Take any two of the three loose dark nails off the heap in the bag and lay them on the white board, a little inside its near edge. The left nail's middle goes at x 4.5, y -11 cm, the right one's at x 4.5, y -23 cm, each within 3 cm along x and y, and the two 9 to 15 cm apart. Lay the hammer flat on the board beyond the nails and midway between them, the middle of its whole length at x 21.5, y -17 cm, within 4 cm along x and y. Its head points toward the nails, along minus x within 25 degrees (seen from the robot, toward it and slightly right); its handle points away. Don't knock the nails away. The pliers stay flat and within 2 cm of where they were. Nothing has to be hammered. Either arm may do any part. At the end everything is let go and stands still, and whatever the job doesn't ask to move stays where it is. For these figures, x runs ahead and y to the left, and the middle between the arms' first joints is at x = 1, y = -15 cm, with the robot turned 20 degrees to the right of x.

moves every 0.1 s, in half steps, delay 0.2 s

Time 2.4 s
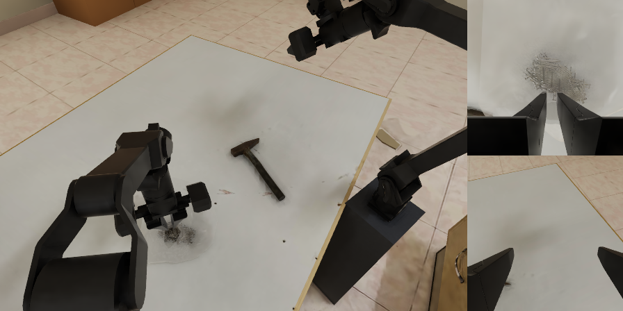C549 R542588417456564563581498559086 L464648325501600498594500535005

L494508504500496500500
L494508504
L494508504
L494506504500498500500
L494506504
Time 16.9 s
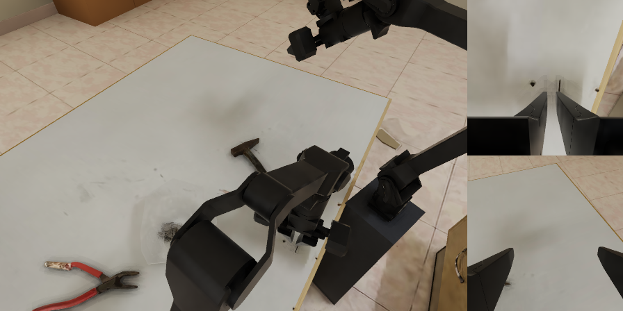C549 R542588417456564563581498559086 L529652320499600498592500461008

L348498543500448500500
L338500529500446500500
L337502514500446500500
L346504499500448500500
L363502485500452500500
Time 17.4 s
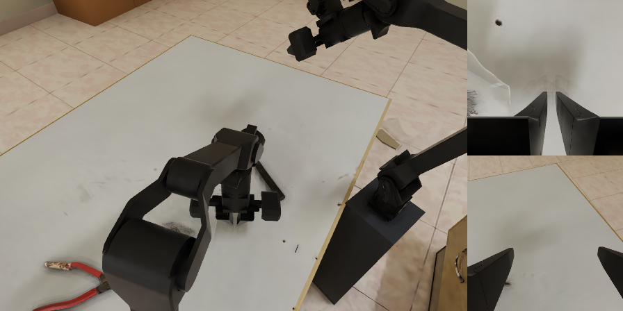C549 R542588417456564563581498559086 L492652330500600498600500504008

L387502479500460500500
L417502478500468500500
L452502486500482500500
L481500494500492500500
L496500499
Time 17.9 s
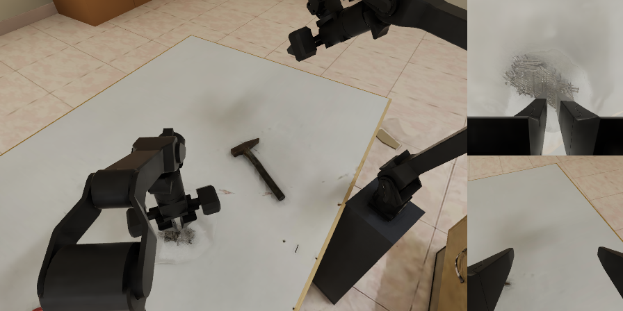C549 R542588417456564563581498559086 L467652326501600498594500535008

hold
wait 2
L501508498
L503516499
L503518499
L502516501
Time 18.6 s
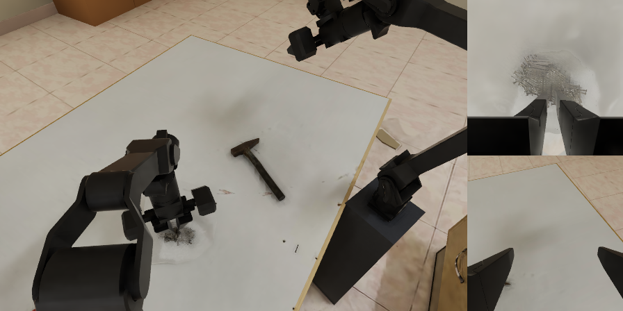C549 R542588417456564563581498559086 L467653326501600498593500536008

L501512498
L499508497
L499506497497500501492
L501506498497500501492
L498500499
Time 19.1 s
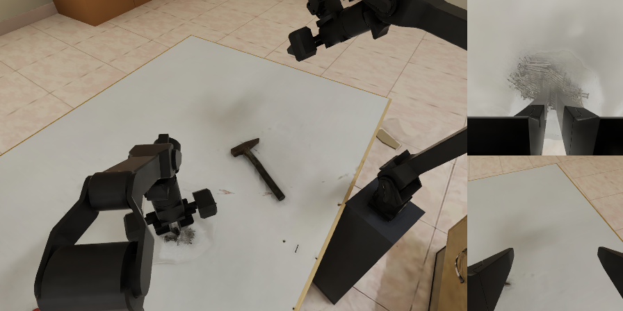C549 R542588417456564563581498559086 L467655326501600499593499536000

L497498501
hold
L498488499
L498476499
L499480502
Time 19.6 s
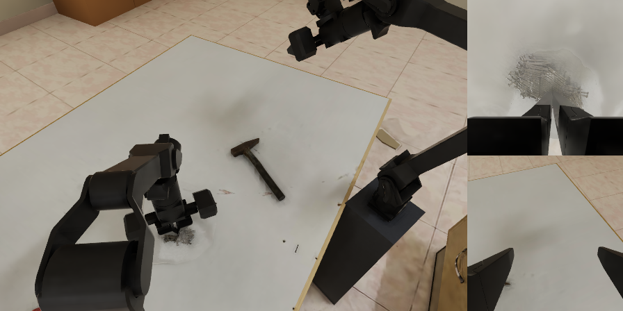C549 R542588417456564563581498559086 L467654325501600498593500536000

L503482497
L505476497
L505470497
L506470496
L505472497
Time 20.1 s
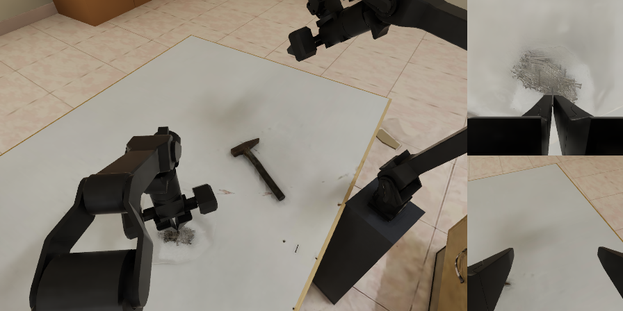C549 R542588417456564563581498559086 L468648325501600497593500536000

L503482499
L502494501
hold
hold
hold
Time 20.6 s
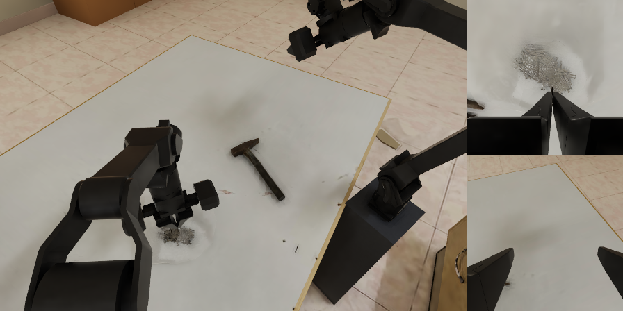C549 R542588417456564563581498559086 L469645324501600498593500536000

L507502498500504500500
L534504494500514500500
L568508487500526500500
L598512478500536500500
L615514465500544500500
L624516447500550500500
L625518430500554500500
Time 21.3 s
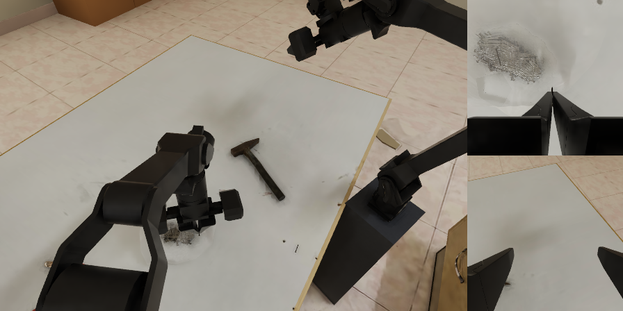C549 R542588417456564563581498559086 L489647319500600498600500508000

L618520420500554500500
L603518415500552500500
L585516413500548500500
L563514420500540500500
L545512437501532498500
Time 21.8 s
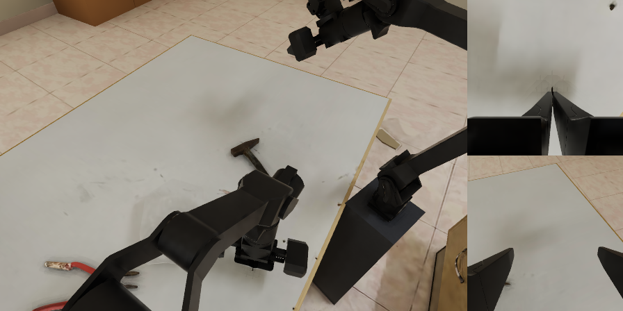C549 R542588417456564563581498559086 L513651300499600498594500467000

L524508462500518500500
L510502484500508500500
hold
hold
hold
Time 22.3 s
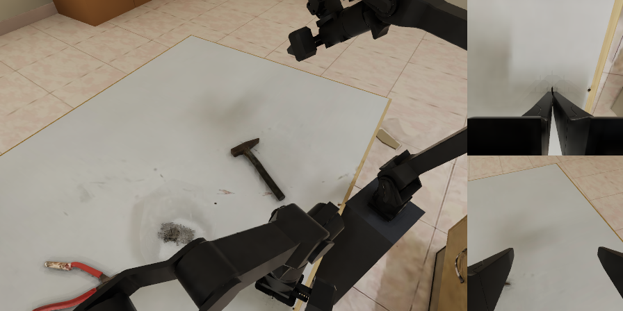C549 R542588417456564563581498559086 L519653292499600498588500453000

hold
L500506500
L500514500
L498516499
L498514499
L500512500
L500512500
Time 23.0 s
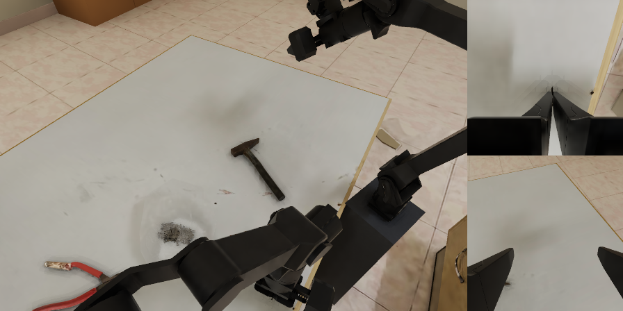C549 R542588417456564563581498559086 L519655292499600498589500454000

L500508500
L500506500
L500506500
L499504497500500500514
L500502500500500500509
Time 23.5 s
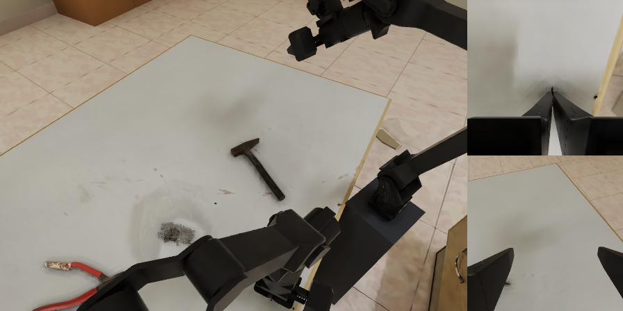C549 R542588417456564563581498559086 L519657292499600498589500454000

L500500500500500500508
hold
L500500500500500500505
hold
hold
